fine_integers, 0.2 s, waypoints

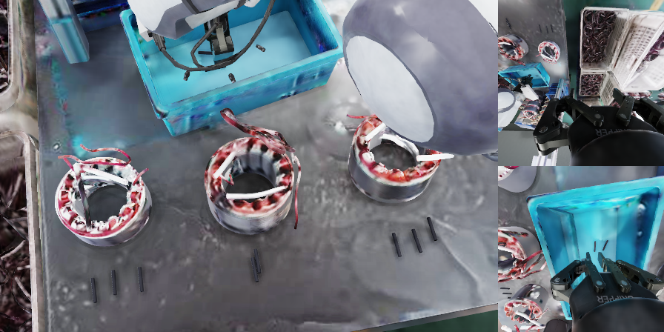R 586 -75 69, -1 0 -100, 100 -2 -1, 24. L 348 353 394, 47 0 -88, 2 100 1, 88. Camera -1 4 856, 44 -8 -89, -25 -97 -3
58628,-7497,6938,-22367,-21991,94,2362,34826,35323,39385,268,26561,111,8840

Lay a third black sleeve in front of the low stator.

59471,-6842,4278,-22338,-22076,-53,2397,34824,35322,39384,268,26560,110,8840
